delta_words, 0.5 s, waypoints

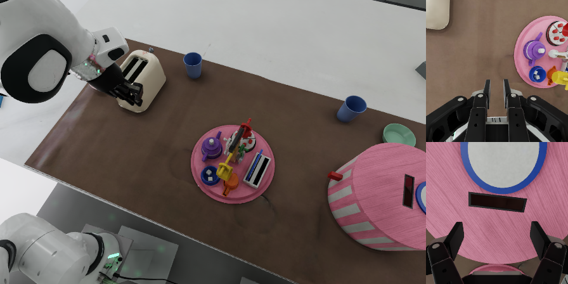R 574 597 164, -1 100 4, -30 4 -95, 80. L -222 532 384, 22 97 13, 94 -17 -29, 21. Camera 859, -1 90 43, 100 1 0

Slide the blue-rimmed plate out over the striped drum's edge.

R right 12 down 32 near 3 tipnear 2 cw 6 close 1 L left 44 up 16 away 15 tipaway 1 tipright 4 close 1
